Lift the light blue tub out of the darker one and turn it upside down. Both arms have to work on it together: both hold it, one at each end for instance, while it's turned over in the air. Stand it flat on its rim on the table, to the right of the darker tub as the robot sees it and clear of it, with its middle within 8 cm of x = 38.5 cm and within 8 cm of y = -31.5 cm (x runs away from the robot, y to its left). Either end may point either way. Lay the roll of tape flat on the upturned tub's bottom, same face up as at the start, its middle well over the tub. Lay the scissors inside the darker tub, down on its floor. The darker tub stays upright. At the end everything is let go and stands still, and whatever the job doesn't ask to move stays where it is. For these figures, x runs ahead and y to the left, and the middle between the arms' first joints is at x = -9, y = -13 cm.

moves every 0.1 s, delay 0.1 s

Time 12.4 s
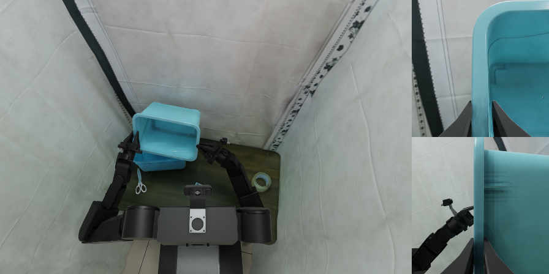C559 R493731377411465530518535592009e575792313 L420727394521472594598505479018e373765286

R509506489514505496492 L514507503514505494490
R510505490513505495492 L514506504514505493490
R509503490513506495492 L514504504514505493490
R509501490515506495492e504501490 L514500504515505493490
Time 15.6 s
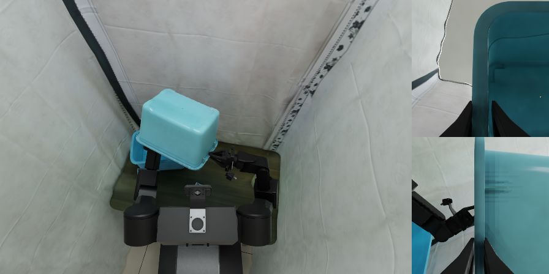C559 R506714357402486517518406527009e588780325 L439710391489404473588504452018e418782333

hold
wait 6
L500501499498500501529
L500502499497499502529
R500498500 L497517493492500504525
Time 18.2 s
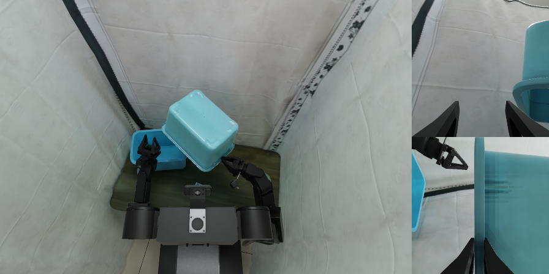C559 R522737362411482543517402495009e592788285 L435733390515416552594497467045e410793292

R519517494502510496492 L501508488490500505500
R521517495504512497492 L502511490488499505500
R520518495501511498492 L501511488490499505500
R518522496499511499492e495494463 L502512488489500505500
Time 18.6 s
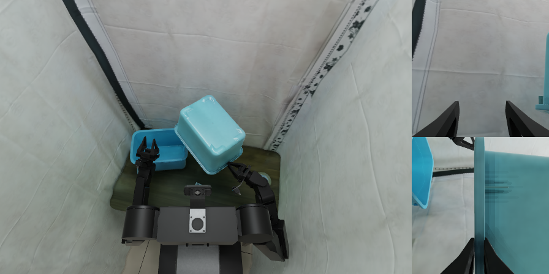C559 R529746359417487554510401492009e593786268 L434736389516426565596496472045e408793285

R521522499502513498492e493493464 L501513489487499506500
R517522497500511498492 L501511488490500505500
R515525498498512499492 L502512488489500505500
R516525499499514498492 L501515489486499506500
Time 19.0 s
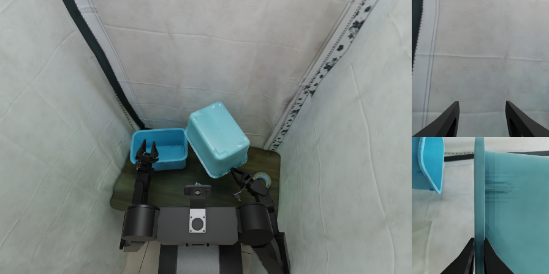C559 R535757358425490565506400492009e590783254 L433741389516438576597496477045e407792279

R511518497499511500492 L502512487490500505500
R507521496498511500492 L502513487489499506500
R505520497499514498492e479498477 L501517489485498507500
R499523495495515500492e475498476 L500520485484498507500
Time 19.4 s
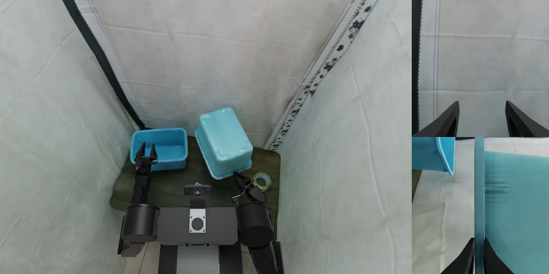C559 R540767357437495577501400494009e582783244 L431746388514453587598496482045e406791274

R494525494493513500492 L500520485484498507500
R493524497495509500492 L496519485485497507500
R495525500495506500492 L493518483486497506500
R498521501496504499492 L494514485490498505500
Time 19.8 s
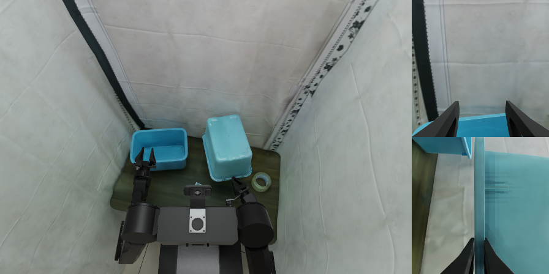C559 R538780354450504587499400505009e574782236 L428755385509474596599498490045e405790268

R500523502497502500492 L493514485491498504500
R500527502497501500492 L489518484488496503500
R501527503497501499492 L490517484489497503500
R500528504497501500492e502503505 L490516483490497503500
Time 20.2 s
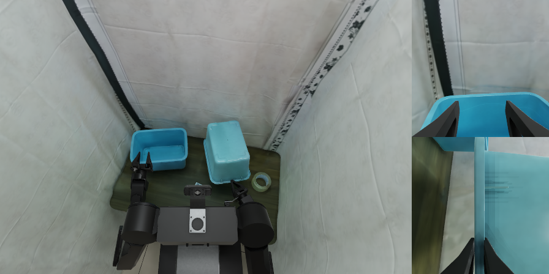C559 R538792354452511587498401512009e572782235 L422761382502489599600498498045e404788262

R499527504498501500492e503504507 L486518483488496503500
R499524505 L488517484489497503500
R501526506499500499492 L489518484490497503500
R501526509500500498492 L487520484488497502500
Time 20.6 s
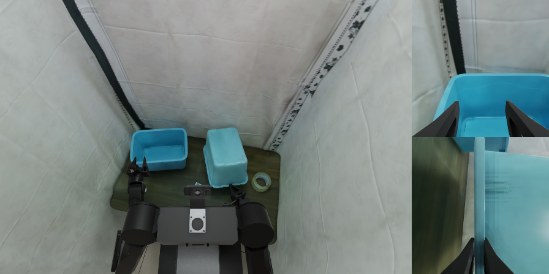C559 R538805353453516587499402518009e572783236 L416768378494503600600498506045e404786257

R501522509500500499492 L489520484489498502500
R501524507500500500492 L489521485488498501500e496492485
R501526508501501499492 L487527484485497500500e497492486
R500520509 L491521486489498500500
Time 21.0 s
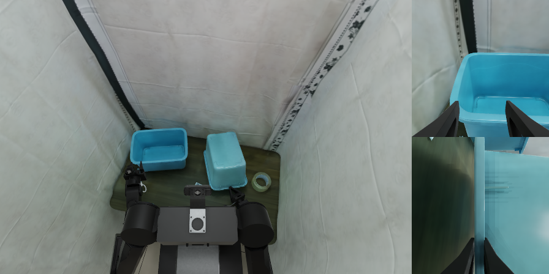C559 R539817353452519586497402520009e572784238 L409776374487519597599499514045e404785253

R499514508498501500492 L494528486488499500500
R499513507495501499492e504504509 L493536486484498498500
R499509506496500499492 L494533488487499499500
R500513502492500499492 L496534489487500499500
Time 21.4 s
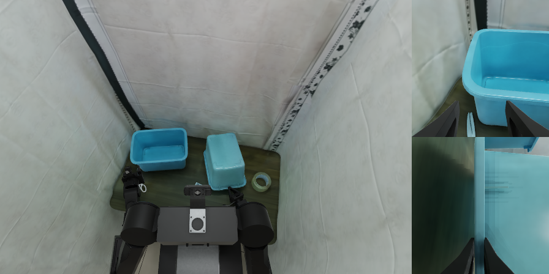C559 R537821355453521586497403522009e571786241 L405784371482533593598499519045e404784252

R503519500486500497492 L496541487484500498500
R502515500488500497491 L497539488486500498500
R502509501489499497490 L497540489486500498500
R501511501487500497490 L499542489485501498500
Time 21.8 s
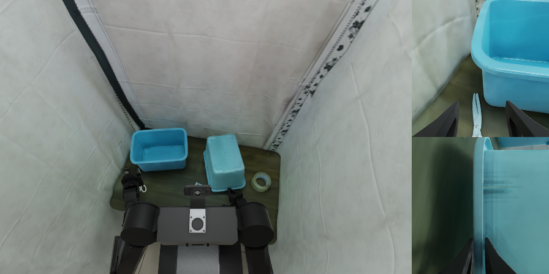C559 R538827354453536581495408538012e573786242 L402795369480546586597499523045e404784252

R502510501489500497489 L501542490486502498500
R501505502494500499490 L503529493490502499500
R502505502496500499490 L503523494492502500500
R502505502495500498490 L503521496493503500500
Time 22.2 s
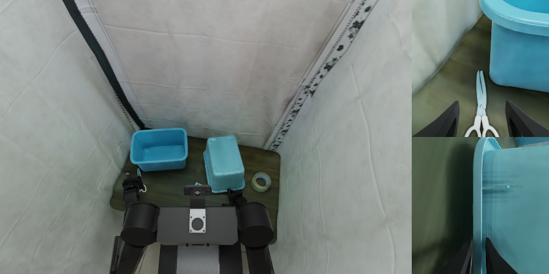C559 R537831353454546576493413549013e574787244 L401807366480559579597499526045e404784252

R502505502495500498490 L503522497492503500500
R502504502496500498490 L503519497493502500500
R502503502497500498490 L503514498495503500500
R502503502497500499490 L503513497495503500500
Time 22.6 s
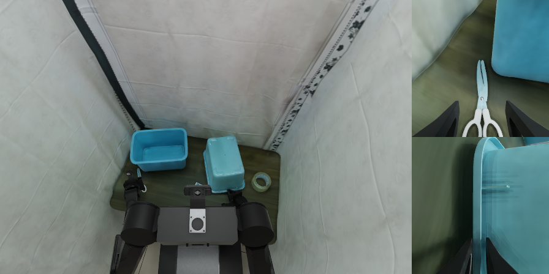C559 R537832353454551573493416554014e574787245 L401813366480564574596499526045e404785253

R503503502 L503513496495503501500
R503503503498500498490 L504512497496503501500
R503504502497500498490 L503512497496503501500
R503503502497500498490 L503511497496503500500
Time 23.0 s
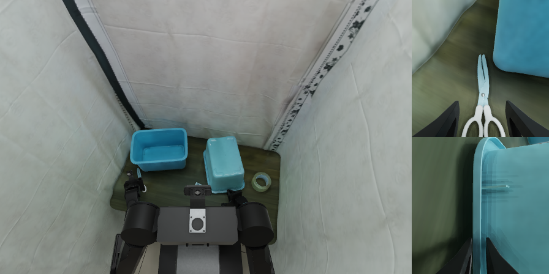C559 R537833353454553571492418556014e574788246 L401816366481567572596499527045e404785254

R503501503 L503508498496503501500
R503501503 L504505498497503501500
R503501503 L504503499498503501500
R503501503 L503503498498503501500
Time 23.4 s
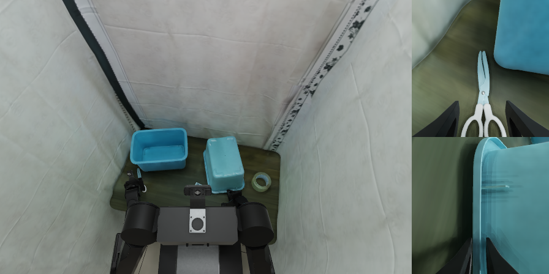C559 R537833353454555570492419558014e574788247 L401818366481568570596499527045e404785255

R503501502 L503503498499503501500
R502501502 L503503498499503501500
R502501501 L501503497498502501500
R502501501 L501503496
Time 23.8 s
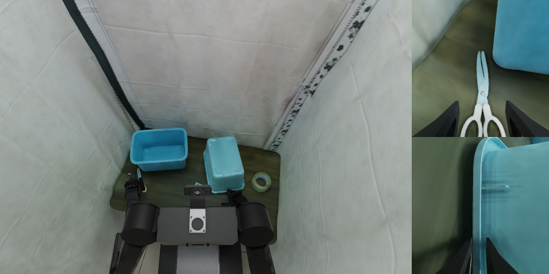C559 R537833353454555570491419558014e575788247 L401818366481568570597500526045e403785255

L501503497
R502501500 L501502498
L500502498
L500502498
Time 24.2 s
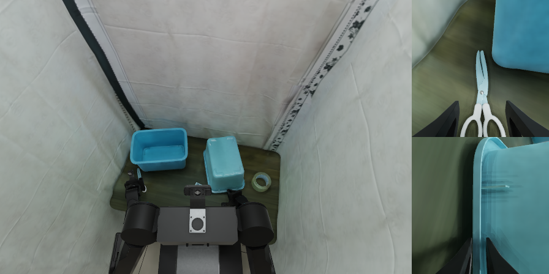C559 R537833354454555570491419558014e575788247 L401818366482569570597500525045e403785255

L500502498
L500501498
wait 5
R501500495500500500515
R501499491500500500515
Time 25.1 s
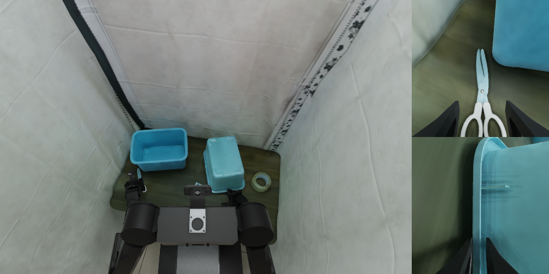C559 R538833354455555570491419558014e575787246 L401818365482569570597500525045e403785255

R510486482501502504513
R518472475503503507500
R529466482505506510500
R530465496507508514500
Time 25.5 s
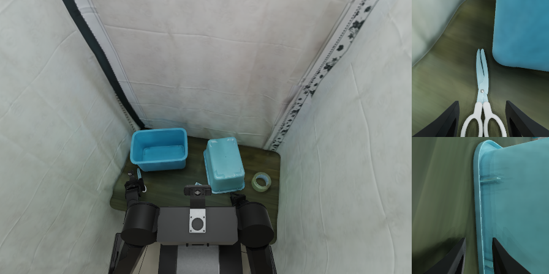C559 R543831346454553571499420560027e576784240 L401818365482569570597500525045e403785255

R531470503507510515500
R529474502506510515500
R528480498504511515500e494493487
R526483497504512515500e492495489
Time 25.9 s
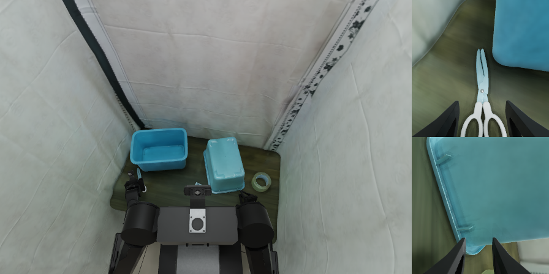C559 R555820347454537581524418552027e576780235 L401818365482569570597500525045e403785255

R525488496502512514500
R524489496501512515500
R519489497498512515500
R517489498496513513500
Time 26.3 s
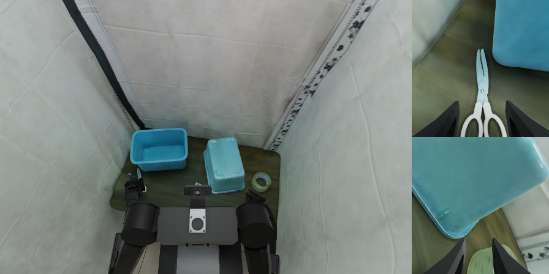C559 R565815347460527588550426545027e573779232 L401818365482569570597500525045e403785255

R512486501496512513500
R509485504496510514500
R507482507497509514500
R508480511497509513500
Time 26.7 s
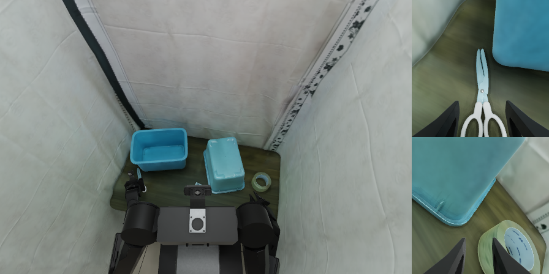C559 R571816346469532590571445544027e569780231 L401818365482569570597500525045e403785255

R506482511497508513500
R507483511496508513500
R508485511495509513500
R508487511495510513500
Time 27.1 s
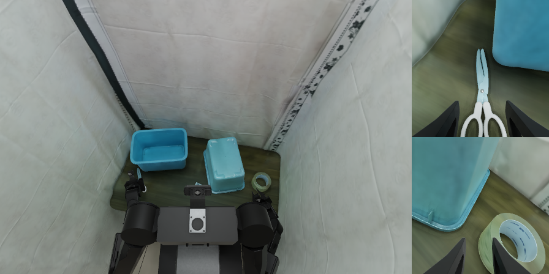C559 R574813349472536589585466540027e565784235 L401818365482569570597500525045e403785255

R508491511494511512500e488510512
R509494511493512511500e489510513
R509499510491510508500
R507499512493509507500
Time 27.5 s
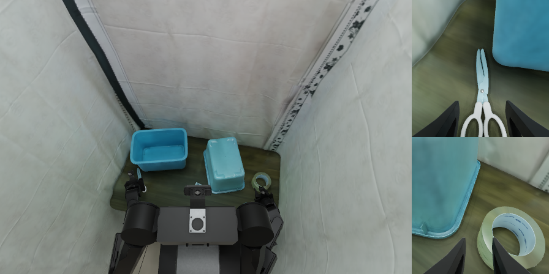C559 R578812352479545587594485531027e562788240 L401818365482569570597500525045e403785255

R504497511495507506500
R503498508495506504500
R502498507496505503500
R501497508497505504500
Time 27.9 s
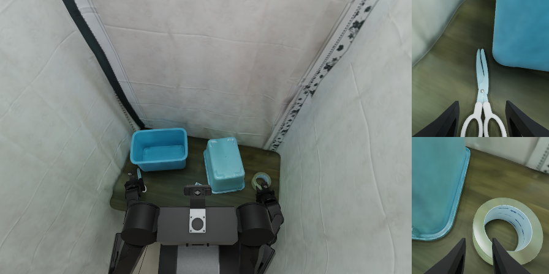C559 R581813355483554582597494523027e562791245 L401818365482569570597500525045e403785255

R500498509496504504500
R498498508497503503500
R497496506
R495495504
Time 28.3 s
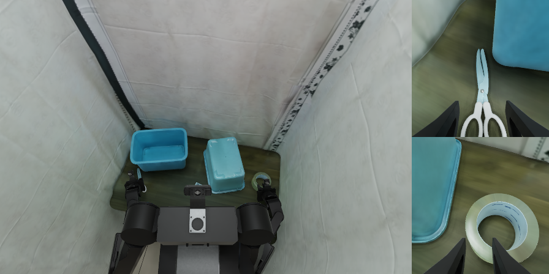C559 R583814357486560579598498518027e562792249 L401818365482569570597500525045e403785255

R495496503
R495496503
R495496502
R496497502
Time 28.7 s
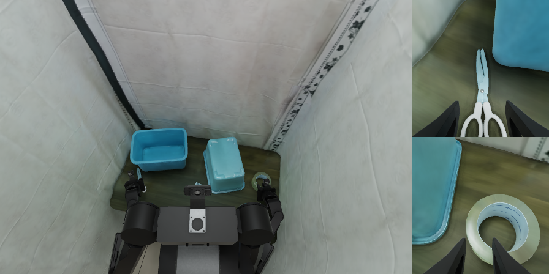C559 R583814357486560579598499518027e561792249 L401818365482569570597500525045e403785255

R498497502
R500498501
hold
hold
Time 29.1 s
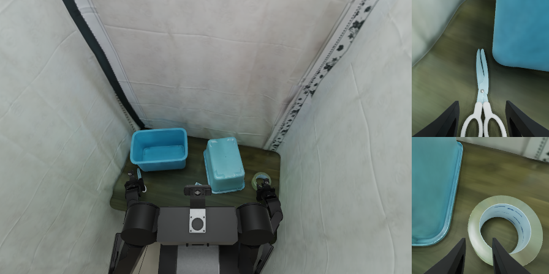C559 R582814358486559579598500518027e561793250 L401818365482569570597500525045e402785255

hold
R497507509494500499513 L500510503495500499509
R495515518487500498513 L499521505489499497509
R492516527487499498508 L499526509487498496506
R494517524488500498500 L499521515489498496500
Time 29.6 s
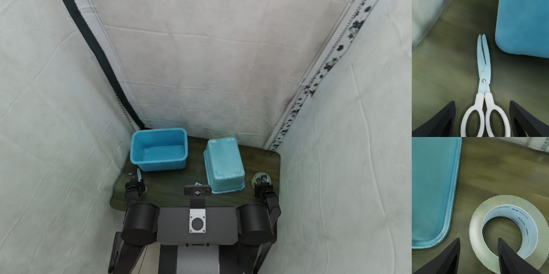C559 R580816362487567573598500518039e561795255 L401824364483577561597501526053e402785257

R498517513490500498500 L501514512493499497500
R499516508495499499500 L500513509497499499500
R502517505 L501512507
R502518503 L501511507
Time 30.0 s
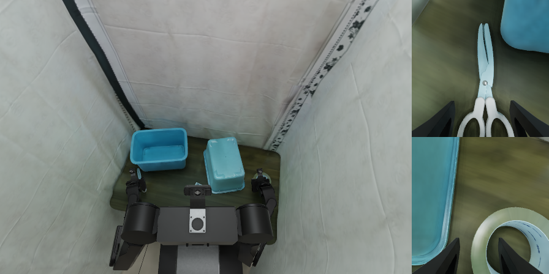C559 R578821368488574566598500518039e562797263 L400830366484583554596501527054e401787263

R503514502 L502508507
R502512502 L504507507
R503512502 L505508507
R502511502 L505508507
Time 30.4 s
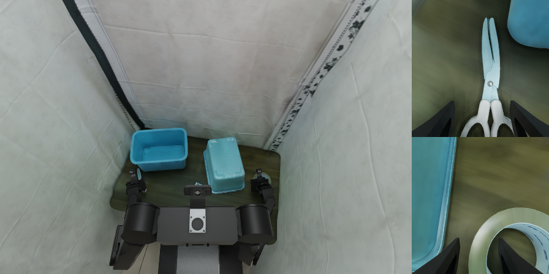C559 R578825369488574566598500518039e562797264 L399833366483583553596502528054e401787263

R502509501 L505506507
R502506500 L506506507
R503505499 L507506507
R503504499 L507505507
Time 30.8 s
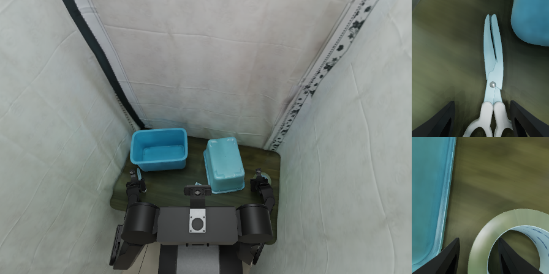C559 R578827370488574566598500518039e562798265 L399835366482583553596503528054e401787263

R503504499 L507503507
R503504499 L508501507
R503503499 L508501507
R502502500 L508501507
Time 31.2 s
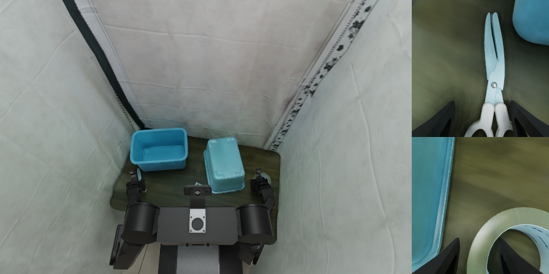C559 R578827370488575565598500518039e562798265 L398835366482583553596503528054e401787264

L506501505
L504501502
L502501501
hold
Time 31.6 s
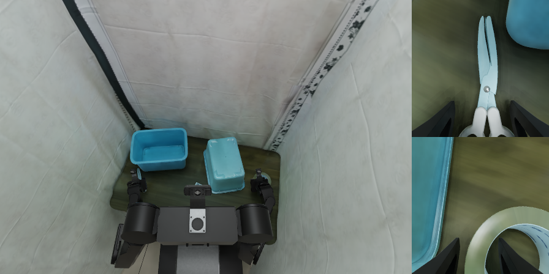C559 R578828370488575565598500518039e562797265 L400836367483583554596501528054e402788265

hold
hold
hold
R500500500500501500461 L500500500500500500460
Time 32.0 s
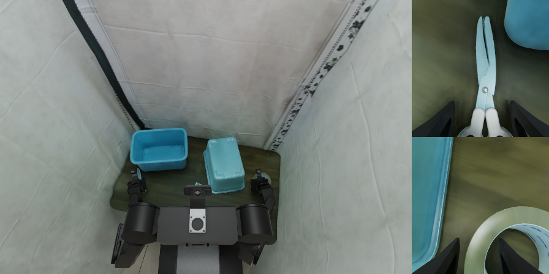C559 R578828370488575565598500518039e562797265 L400836368484583554596501527054e402788265

R500500500500500500461 L500500500500500500460
R499499500500500501475 L500500500500500500460
R499500499500500501478 L500500500500500500476
R499500499500500500478 L500500500500500500476
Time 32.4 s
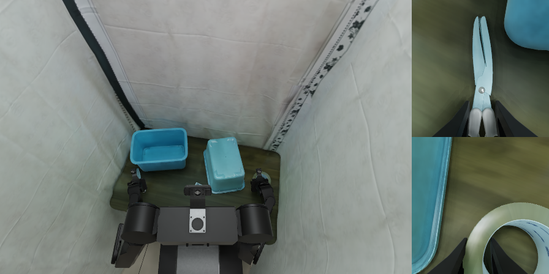C559 R579828370489575565598500518023e562797265 L400836368484583554596501527025e402788265

R499500499500500500478 L500500500500500500476
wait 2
R500494499 L500494499
R500487500 L500488498
R501471501502500500490 L495469491506495503490
R501455503505501500490 L489451485513491507490
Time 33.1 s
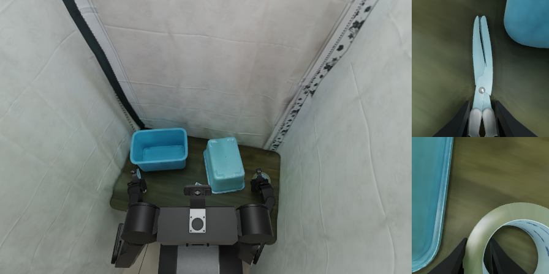C559 R578827369487577562598502518023e562798265 L400834367483583553596501529025e403788264

R503443507508501498490 L491438479517492509490
R505440509509501498490 L494436477517493508490
R504440513510500499490 L498431484518498506490
R506440513510500498490 L502428489518502504490
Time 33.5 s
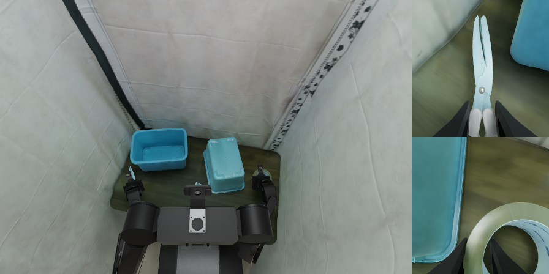C559 R576811369485574565598504519023e563798267 L398814361470569566592503539025e406786254

R505443517510499498490e527496517 L509431496516508503490
R503445522510497498490e533494520 L514432504515513503490
R498449525509493497490 L516436514513516504490
R493450529510493499490 L515440519512517504490
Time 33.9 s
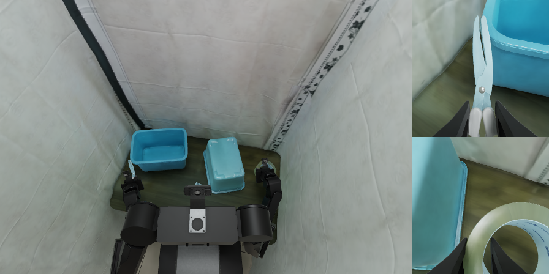C559 R578794375483569571598503521023e572796273 L404793362479555581596496528025e404783249

R491455528509493500490e533490529 L517456523509518504490
R492459526508492500490e540485525 L514464528507517505490
R495471517506493497490 L510477521504512504490e481495523
R485478517505492499490 L511487522502513505490e481494524
